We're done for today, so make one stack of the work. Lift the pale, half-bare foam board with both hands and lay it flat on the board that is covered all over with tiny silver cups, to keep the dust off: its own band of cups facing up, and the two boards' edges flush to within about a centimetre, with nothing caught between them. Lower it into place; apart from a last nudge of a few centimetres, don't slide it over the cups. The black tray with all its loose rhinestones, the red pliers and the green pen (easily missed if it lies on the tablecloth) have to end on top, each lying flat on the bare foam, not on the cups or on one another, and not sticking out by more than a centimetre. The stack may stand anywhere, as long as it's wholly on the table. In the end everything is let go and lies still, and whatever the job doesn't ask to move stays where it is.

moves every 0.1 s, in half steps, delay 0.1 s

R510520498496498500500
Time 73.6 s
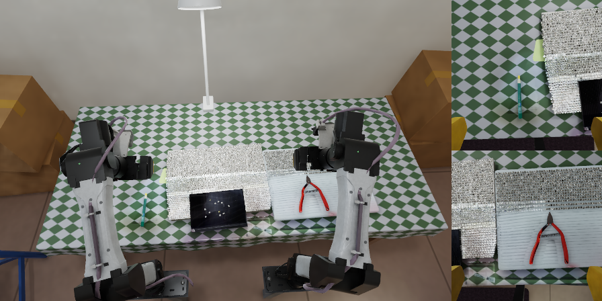C558 R567674349497589546600501505094 L432674341500589546600499502094

R520540497492496502500
R532560499490494500488
R536566504490492500488
R534566504488490501494
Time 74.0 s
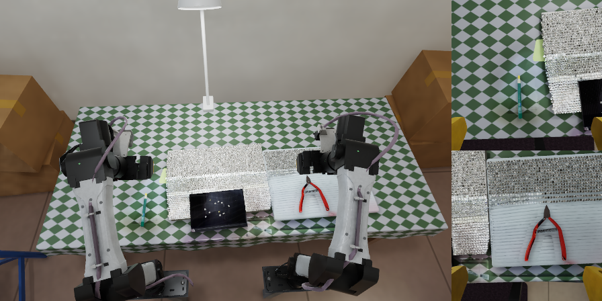C558 R571682348497591541600501505086 L432674341500589546600499502094

R536566502488488501483
R538570502490486502483
R534564502492486500492
R534566502492486500482
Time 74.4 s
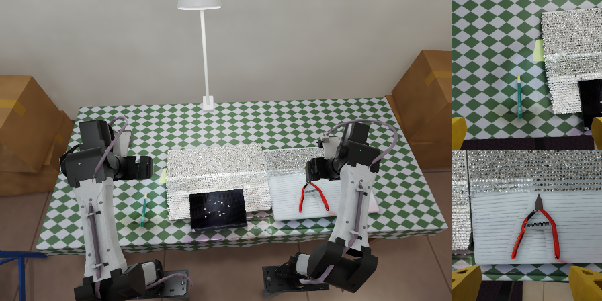C558 R578694348496594533600501508066 L432674341500589546600499502094

R536568502490486498482
R536568500490486498492
R536572500488488497488
R536574498488488497488
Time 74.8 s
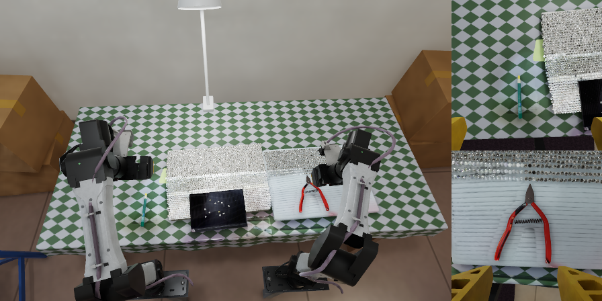C558 R584706348496596527599501514046 L432674341500589546600499502094

R536580498486488497494
R534582496486488495500
R530576495486490495500
R524564493488492497500
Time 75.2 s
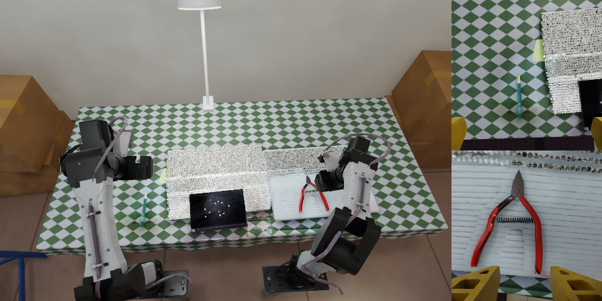C558 R589719349495598520598501519037 L432674341500589546600499502094

R522552495490494498500
R516542497492494498500
R510536498494494498500
R508530498494496498500
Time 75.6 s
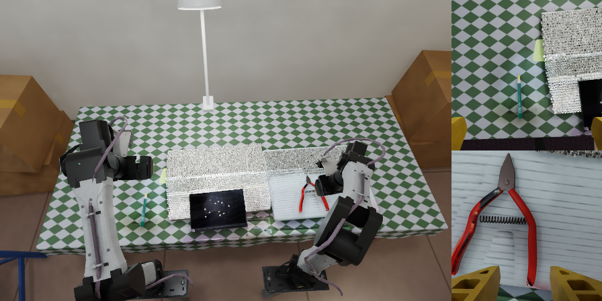C558 R591727348495599514597501522037 L432674341500589546600499502094

R506526498
R506524498496496498500
R504520498
R502520498
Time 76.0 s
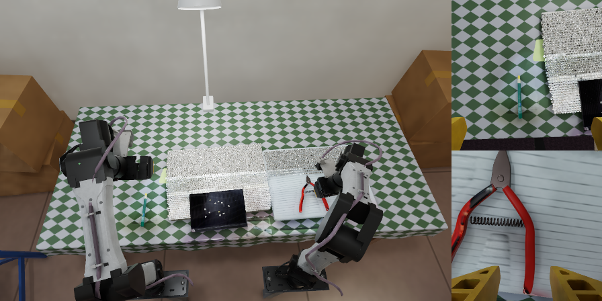C558 R592731348496599512597501524037 L432674341500589546600499502094

R502520500
R502518500
R502514500
R500508498
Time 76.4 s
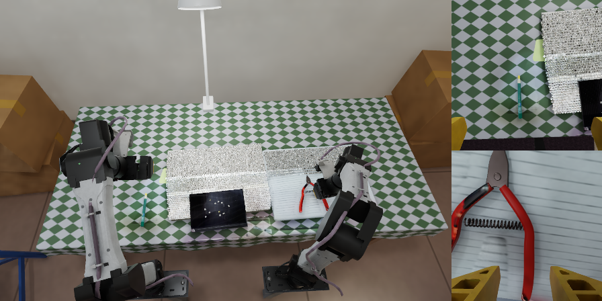C558 R592733348496599512597501525037 L432674341500589546600499502094

R500506500
R502504500
R502504500
R502504500
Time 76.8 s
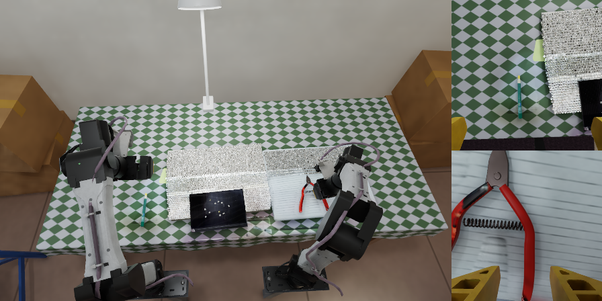C558 R592734348496599512597501525037 L432674341500589546600499502094

hold
hold
hold
hold
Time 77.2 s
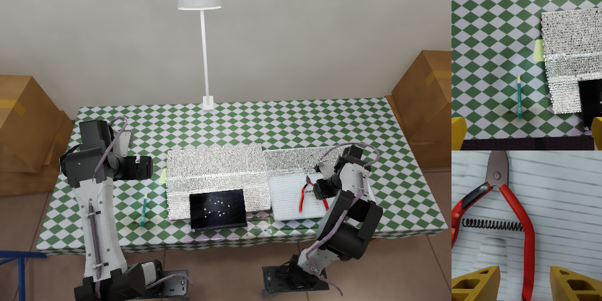C558 R592734348496599511597501525037 L432674341500589546600499502094

hold
R502516496498506502500
R504532490496510504500
R503538488494510504500
R502532490496510504500
R502524496500508502500
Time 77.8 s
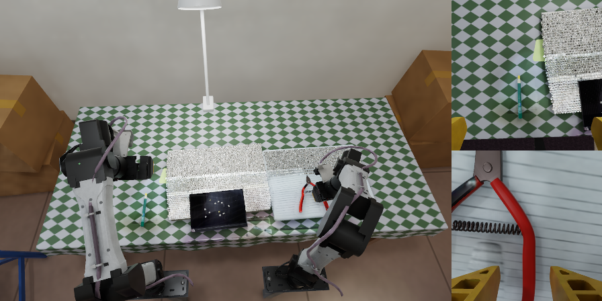C558 R592739347496599510597502524037 L432674341500589546600499502094

R502522498500508502500
R500520496498508502500
R498518494498506502500
R498520492496506502500
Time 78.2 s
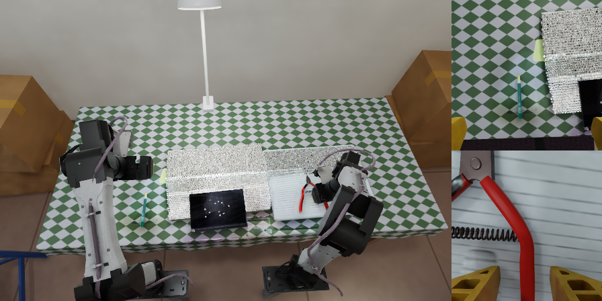C558 R592742347496599510597502523037 L432674341500589546600499502094

R497524488494506504500
R495526486492506504464
R495530484492506504464
R487530481490504508488
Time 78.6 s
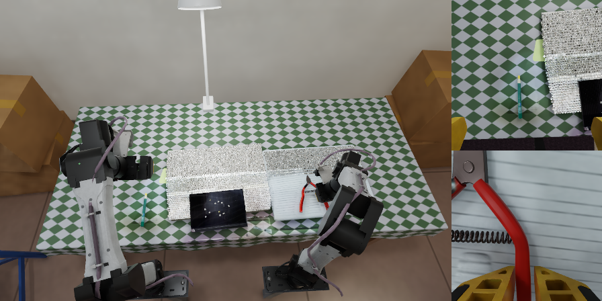C558 R593742347497599511598500522012 L432674341500589546600499502094

R487530479490504508491
R489530479490504508491
R487530479490504508491
R496498496498504502491
R503468512506504498491
R503460512506504498491
R503452514508504498491
R503450514508502498491
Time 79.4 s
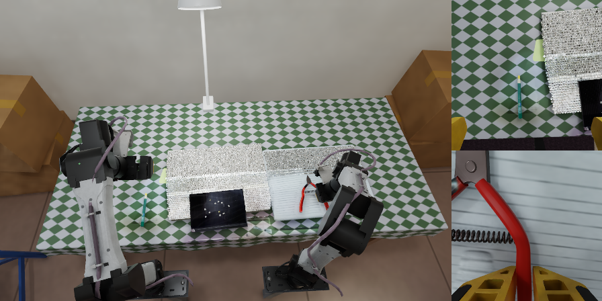C558 R593741347497599510598501522011 L432674341500589546600499502094

R503448514508502498491
R501448514508500498491
R501450516508500496491
R501454518510500496491
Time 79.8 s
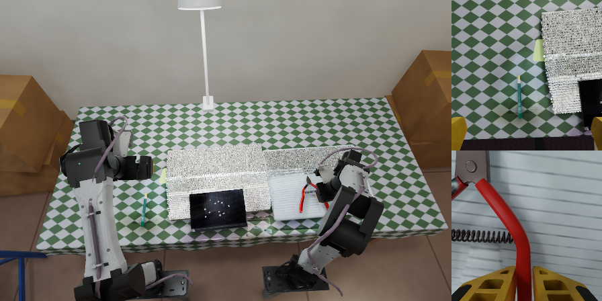C558 R592739346495600507598503522011 L432674341500589546600499502094

R503458518512500497491
R503460518512500495491
R503462518512500497491
R503462518510500496491
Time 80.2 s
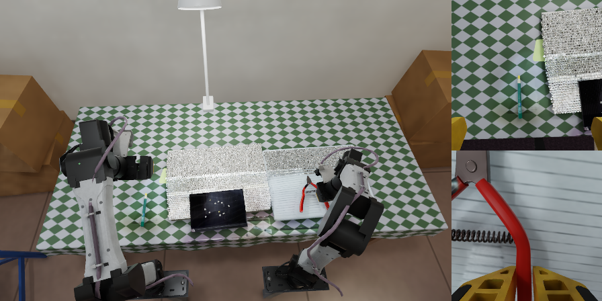C558 R592738346495600507598503522011 L432674341500589546600499502094

R501464518510500496491
R503470518510500496491
R502482510506500498491
R498494504
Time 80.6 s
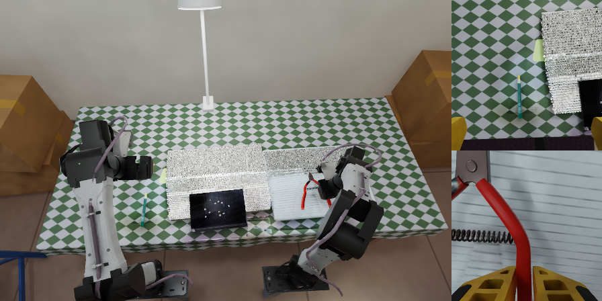C558 R593734347497599511598500522011 L432674341500589546600499502094

R496498502
hold
hold
hold
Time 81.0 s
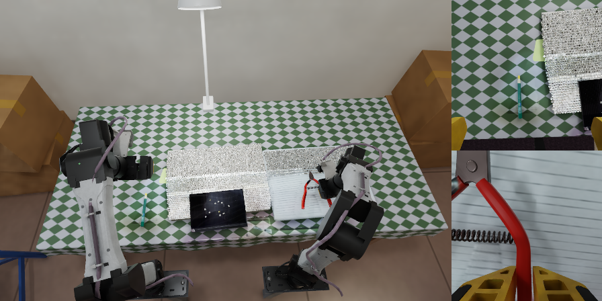C558 R593734348497599511598500522011 L432674341500589546600499502094

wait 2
R476508491500498502491
R457516482498496506491
R459520478496496506491
R467514478500498502491
R475506483504500496491
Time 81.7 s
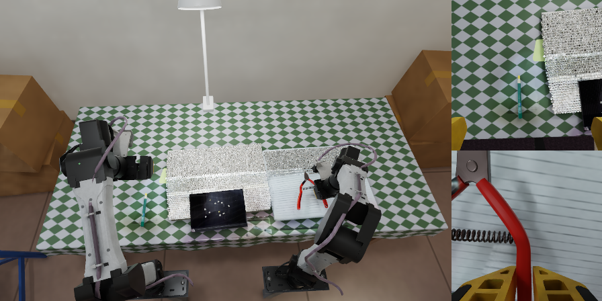C558 R588734347495599512597502524011 L432674341500589546600499502094

R477516483
R483530485498502498491
R487544479492502500491
R491540480490502500491
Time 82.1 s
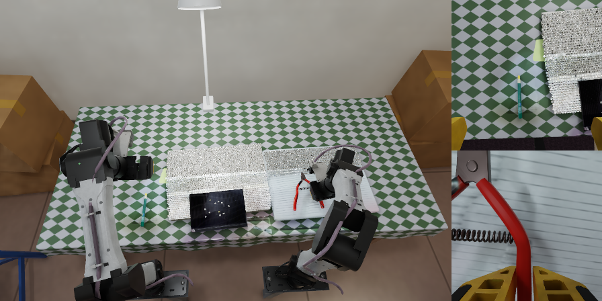C558 R585734347497599516597499525011 L432674341500589546600499502094

R495540480490500500491
R499540482490500500491
R499544482488500501491
R499546480488500501491
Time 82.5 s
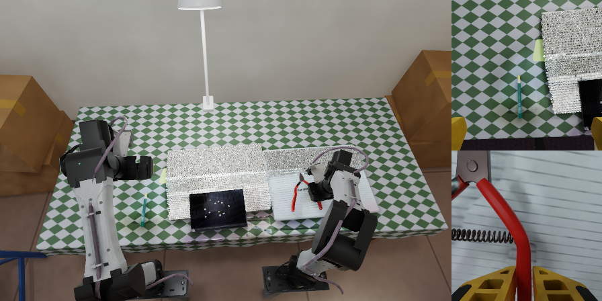C558 R584735346497599517597499525011 L432674341500589546600499502094

R499548480488500501491
R497548478488500501491
R497542480488500501491
R497538478488500501491
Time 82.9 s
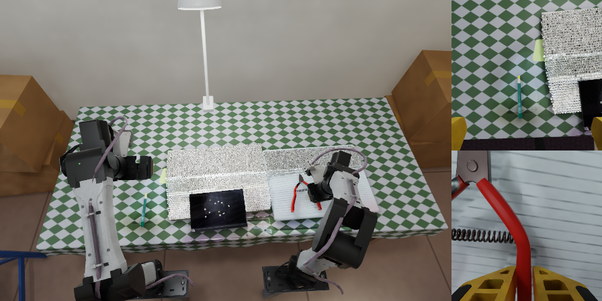C558 R584738346497599516597499524011 L432674341500589546600499502094

R499534480490500500491
R499534480490500500491
R499532480488500501491
R499530480488500501491
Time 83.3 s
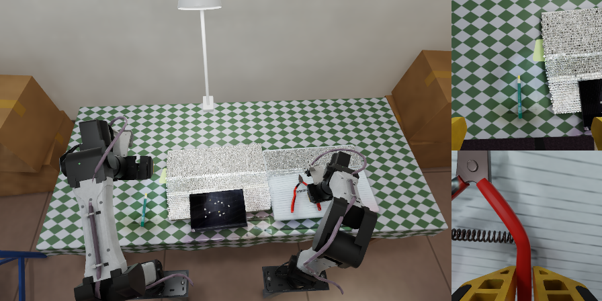C558 R584739346496599516597500524011 L432674341500589546600499502094

R499526484490500500491
R501516488
R502506496
R502504498
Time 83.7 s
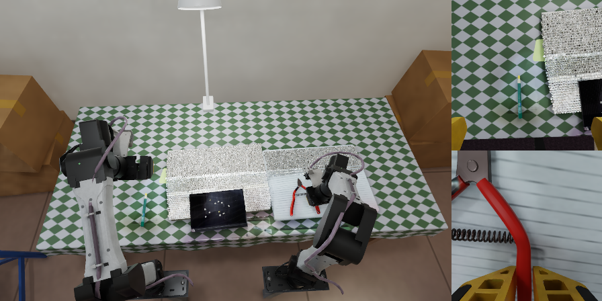C558 R584742344496599512597501524011 L432674341500589546600499502094

hold
R502494506504500498521
R503484512508500498521
R505480514508500498515
R505474514508500498500
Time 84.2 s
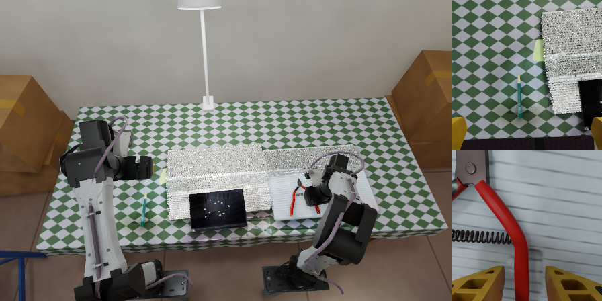C558 R584742344496599512597500524030 L432674341500589546600499502094

R507458520510500496500
R511442525514500495500
R511430525516500495500
R509424520514500495500
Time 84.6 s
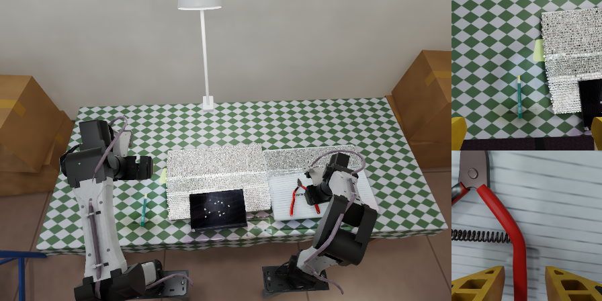C558 R585739345497599513597500524030 L432674341500589546600499502094

R485424513510502496500
R464424508510502498500
R444424505510504498500
R436424505510508498500
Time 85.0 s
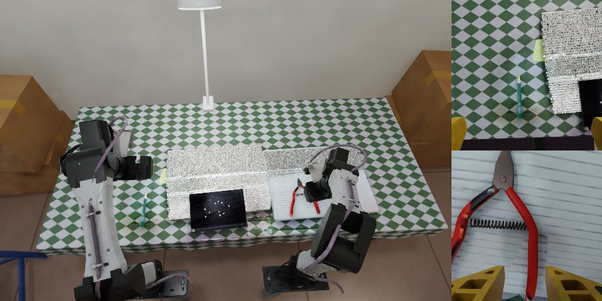C558 R580731345497599514597500526030 L432674341500589546600499502094

R436428505510510498500
R434436503510512500500
R430440503508514500500
R426444501508514500500
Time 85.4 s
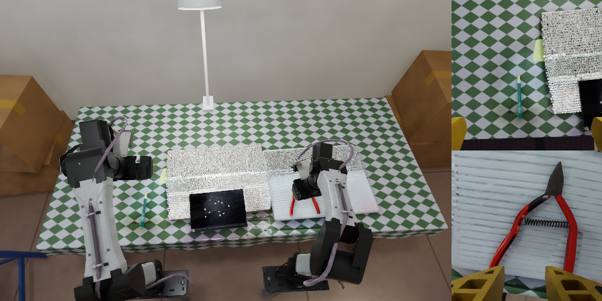C558 R568724343496599514597500526030 L432674341500589546600499502094

R454452506510514500500
R454458504510516500495
R444458499508514500495
R424456496506512500500
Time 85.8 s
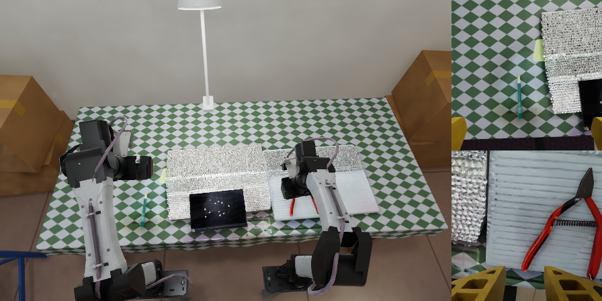C558 R557721342496599513597501523027 L432674341500589546600499502094

R422462498506514500500
R420470500506516500500
R422478498504518500500
R420486498504518502500
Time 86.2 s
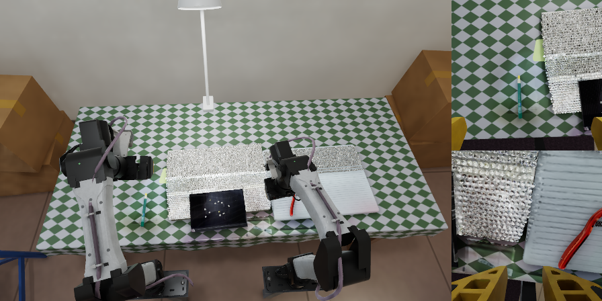C558 R542718340496599513597501523026 L432674341500589546600499502094

R420492500504518502500
R420494500504518502500
R448490510506516502500
R454506508506516500500
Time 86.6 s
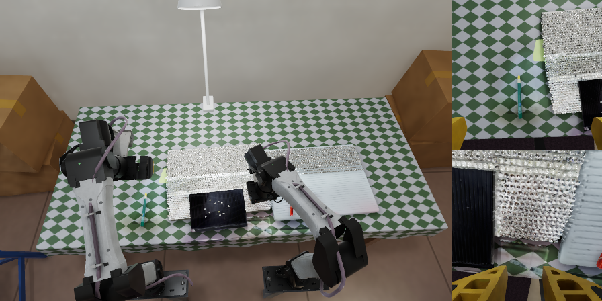C558 R529720337497599511598501520026 L432674341500589546600499502094

R458516504504514498500
R454526498502510498500
R466528494500510498500
R482520495500510498500
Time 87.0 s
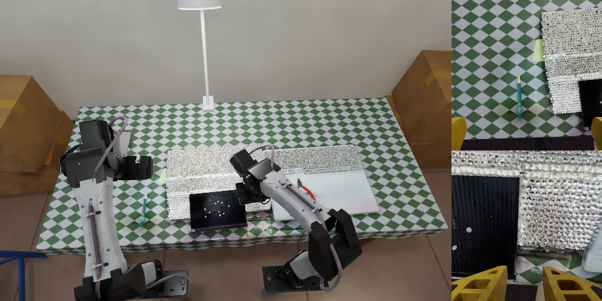C558 R521723337497599512599501517026 L432674341500589546600499502094

R492520498498508496500
R494522502500506498500
R494524500
R496522498
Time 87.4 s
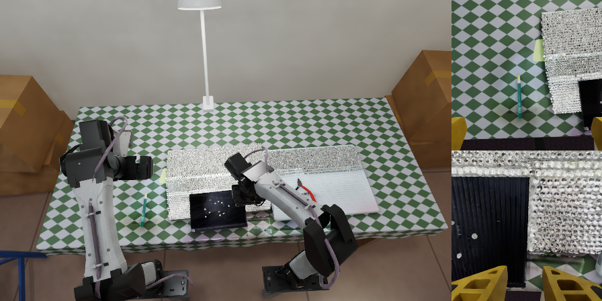C558 R519727337498599512599501514026 L432674341500589546600499502094

R496518498
R498516500
R500516500
R502516500
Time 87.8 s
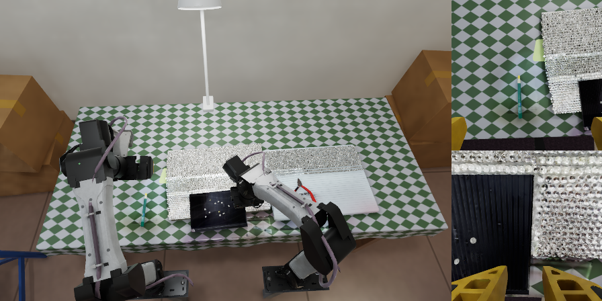C558 R518730337498599512599501514026 L432674341500589546600499502094

R502514500
R502508500
R502504500
hold
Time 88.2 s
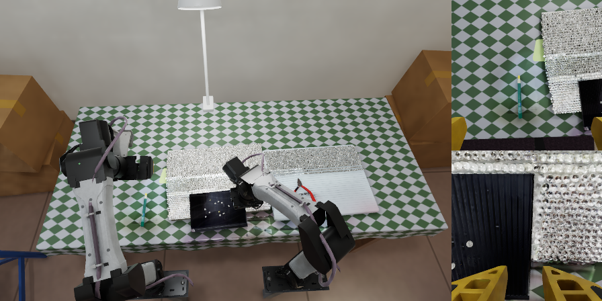C558 R518731336498599511599501513026 L432674341500589546600499502094

hold
R506520498502504494500
R512536495500506490500
R514540493498504490500
R510534498498504494500
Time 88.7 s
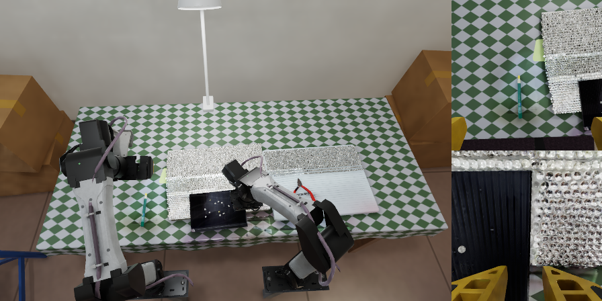C558 R519735336500599512599498512026 L432674341500589546600499502094

R506526502
R504524500
R506520498
R508522496
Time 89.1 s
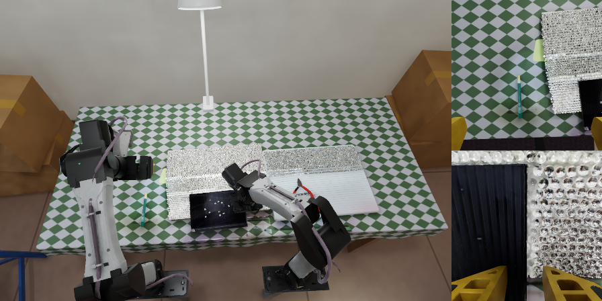C558 R519739336502599512599497512026 L432674341500589546600499502094

R510524492496500496500
R513528489494500494500
R513530489492500494475
R515532487492500492475
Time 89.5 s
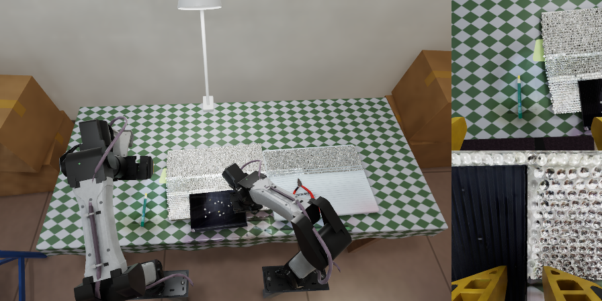C558 R518739336500599513599499512017 L432674341500589546600499502094

R523534483490502490493
R519530481488502489500
R519528481488502491500
R521528483490502492500
R510502494496502496500
R502476508502502500500
R502468508
R500460510
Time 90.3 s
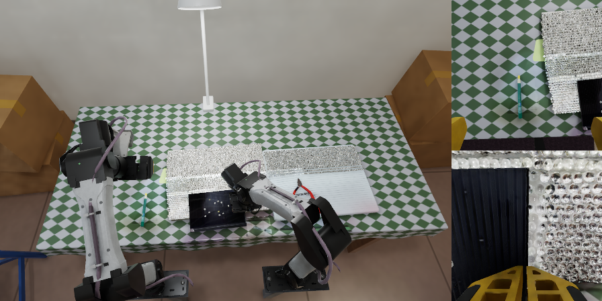C558 R518739336500599513599498512002 L432674341500589546600499502094

R497456512
R495454512504500504500
R493450512504500506500
R491448514504500508500
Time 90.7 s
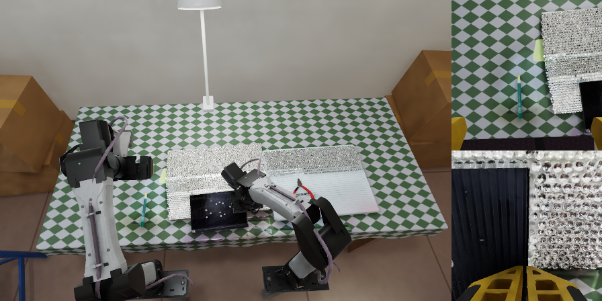C558 R519737335503599510599495512002 L432674341500589546600499502094

R487454517508500510500
R485460517507498512499
R485464515507498512499
R485464515508498510499
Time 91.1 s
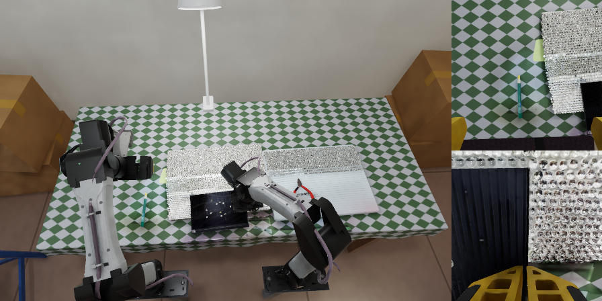C558 R520735335504600509599495512002 L432674341500589546600499502094

R487464515508498510499
R487464515508498510499
R489470512508500510499
R494482508504500506499
R500494502
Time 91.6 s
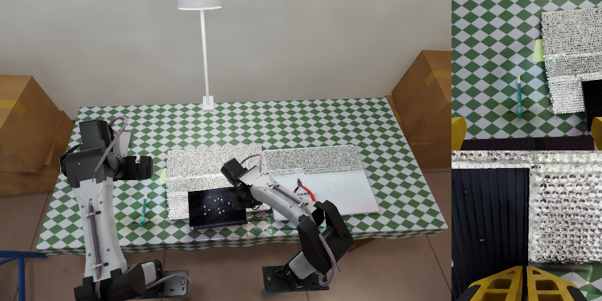C558 R518731336501599513599498513002 L432674341500589546600499502094

hold
hold
hold
hold
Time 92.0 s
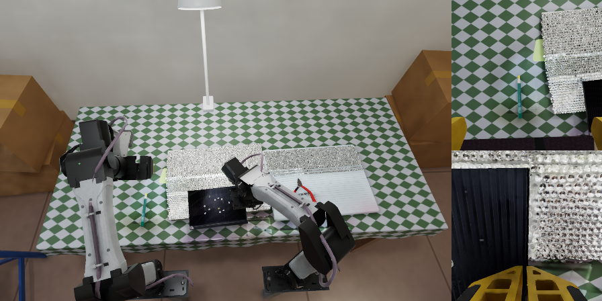C558 R518731336500599512599499513002 L432674341500589546600499502094

R524504497496500500499
R548506492492502500499
R572502495494500500499
R582500492494498500499
R571502489494494498499
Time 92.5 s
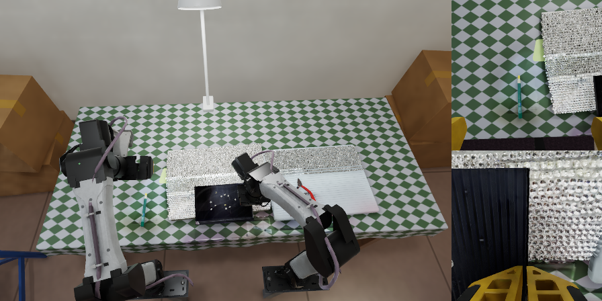C558 R526729338499599512600500509002 L432674341500589546600499502094

R571504489494492500499
R574506491494492500499
R580506492494492500499
R578502496496490500499
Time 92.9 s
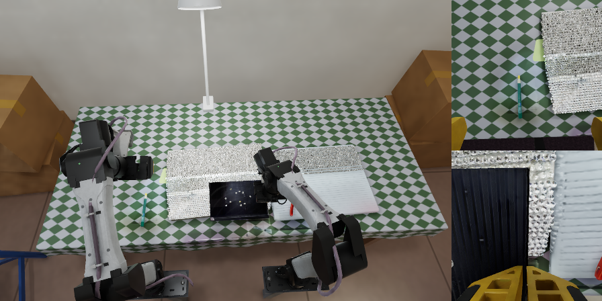C558 R539727340498599512600501507002 L432674341500589546600499502094

R576500502498490500499
R576496506500490500499
R546500500498488500499
R546500502498488502499
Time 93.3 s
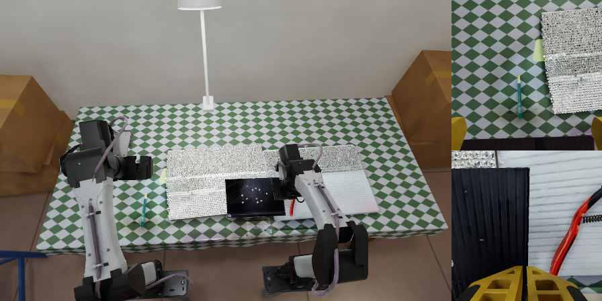C558 R553725342499599512600500507002 L432674341500589546600499502094

R556498507498490502499
R574498511498492502499
R575500513498490502499
R573506513496490502499
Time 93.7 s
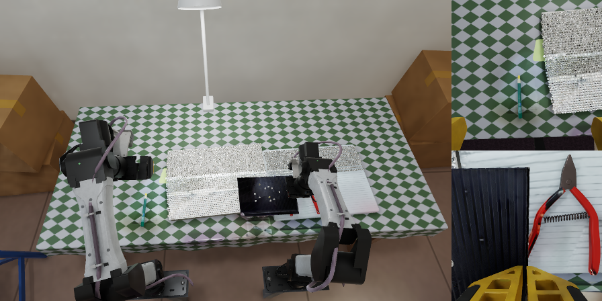C558 R564723343499599513600500507002 L432674341500589546600499502094

R574508511496490502499
R544510506496488502499
R544510506496488504499
R554510508496490504499
